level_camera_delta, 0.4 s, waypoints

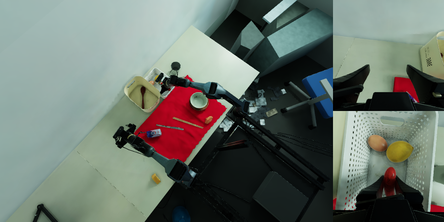R -6 1327 542, -28 94 21, 56 -2 83, 26. L -271 1174 159, -56 74 36, 54 1 84, 100. Camera 1376, 1 97 25, 100 -1 0

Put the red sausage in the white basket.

R499507506501500500474 L500500500500500500501
